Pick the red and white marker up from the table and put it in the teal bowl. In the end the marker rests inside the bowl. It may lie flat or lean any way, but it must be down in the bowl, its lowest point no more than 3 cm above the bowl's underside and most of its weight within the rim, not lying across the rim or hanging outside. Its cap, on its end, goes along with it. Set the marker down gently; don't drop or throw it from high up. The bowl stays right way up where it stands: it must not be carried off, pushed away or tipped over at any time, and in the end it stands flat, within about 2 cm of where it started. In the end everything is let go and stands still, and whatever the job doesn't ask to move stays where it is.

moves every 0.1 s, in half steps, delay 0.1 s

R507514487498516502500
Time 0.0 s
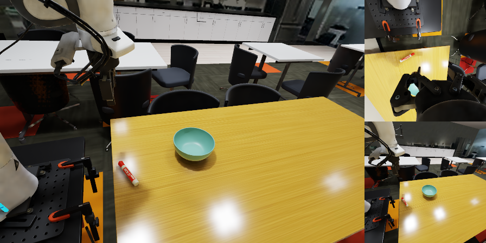C536 R451578381498598521479479595087e349483316

R512530477494530503500
R520552460492544503500
R529568447490550503500
R532578439488552503500
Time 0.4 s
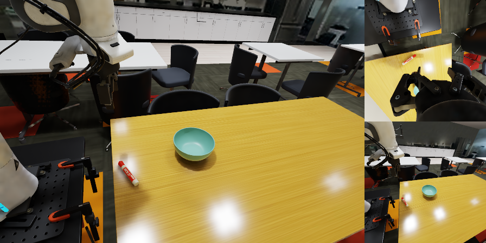C536 R453582379499598519492481598087e349483318

R534582437488552503500
R534584439486552503500
R532584439486552503500
R533586441486552503500
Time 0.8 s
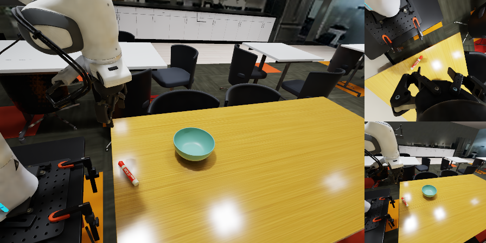C536 R456594370500599515518485597087e354480324

R531586443486554501500
R529588445486554503500
R527588449486552503500
R521564462488536503500
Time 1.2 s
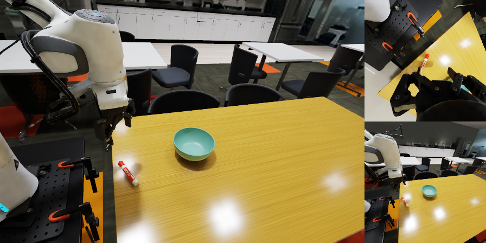C536 R460606363501600510543491590087e363477330

R519562468490534503500
R518556472490532501500
R520554474490532501500
R514542481492522501500
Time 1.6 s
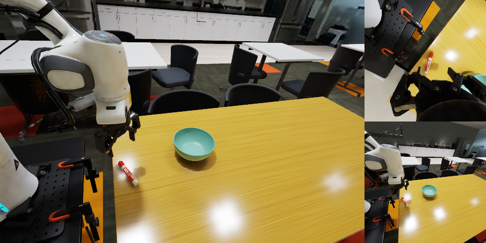C536 R462615359501600505559495581087e373476334

R513536485494520501500
R513530487494518501500
R515528489494518499500
R515524491496516498500
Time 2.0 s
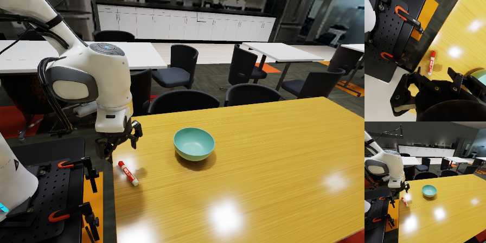C536 R462620357500600503567498575087e380475336

R515524491496514498500
R513522491496512500500
R513520491496512500500
R513518493496512500500
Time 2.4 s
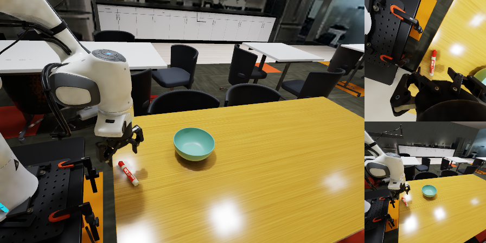C536 R463624355499600501571499570087e384475336

R514514495498508498500
R514508497
R512504497
R512500497
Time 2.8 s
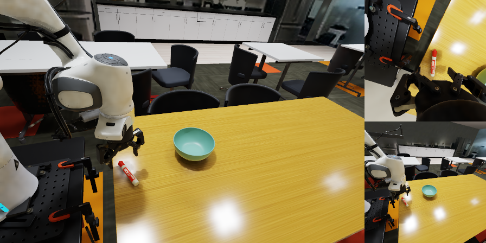C536 R463626355499600501574500568087e387475337

R512500497
R512500497
R510500497
R506500499
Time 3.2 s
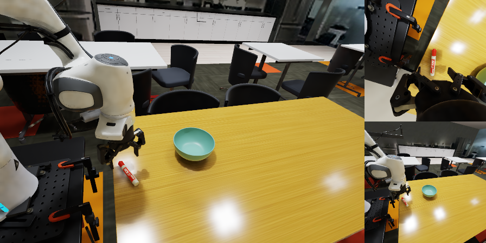C536 R464626355500600501574500567087e387475337

hold
hold
hold
hold
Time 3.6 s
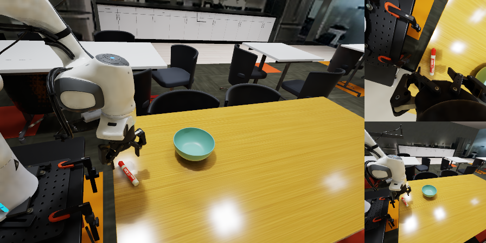C536 R465626355500600500574500567087e389476337

hold
R498522502
R499544506
R497566506
R493580507
R492570505
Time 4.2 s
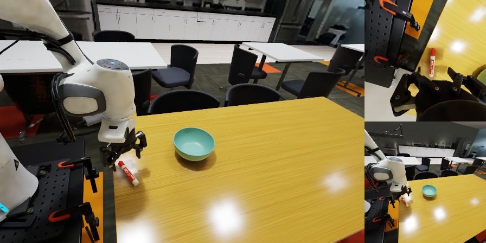C536 R465630355501600499574499567087e394476337

R494556503
R498536502
R504522500
R504512498500502500460
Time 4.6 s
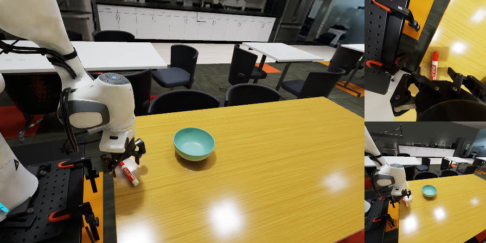C536 R464638356500600500574500567087e405479336

R504506496500502500460
R501502494500502500460
R501500494500502500460
R501500494498500500460
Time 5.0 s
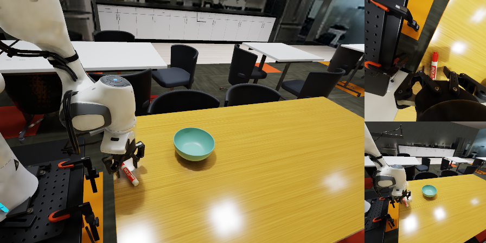C536 R464640357500600500574500567061e407479335

R501500494498500500460
R502500496500500500460
R500500500500500502462
R498500502500500502471
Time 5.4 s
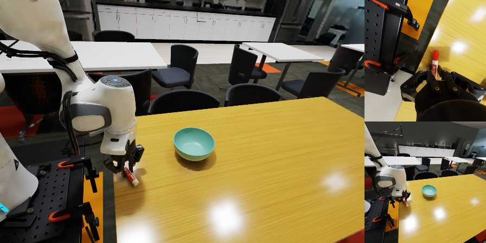C536 R465639356500600500575500567024e407479335

R498500502500500502481
R496500502500500502482
R496500500500500502482
R498500500500500502482
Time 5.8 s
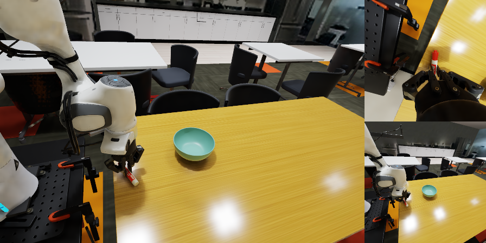C536 R465639356500600500575500567018e407479335

hold
hold
hold
hold
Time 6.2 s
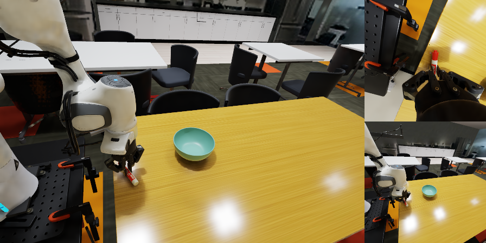C536 R465639356500600500575500566018e407479335

R498470498
R498440498
R511396505
R525360510
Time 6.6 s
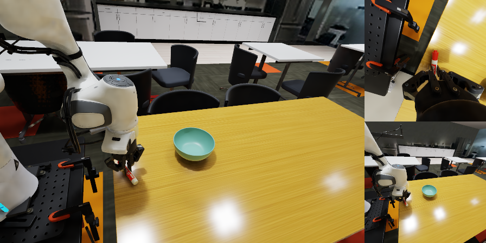C536 R464637357497600501575501566018e404478336

R523378506497498492490
R512414501495498492490
R499456494495500494490
R493482491
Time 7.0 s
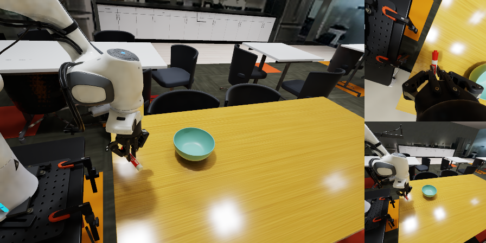C536 R468622359498600501574500567018e389476337

R493494491
R493496491
R493494491
R495494492
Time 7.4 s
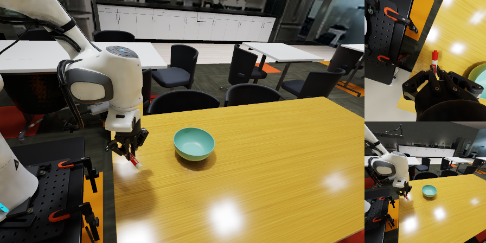C536 R468622359498600501574501567018e387475337

R499494492
R499494494
R502498498
R502500500
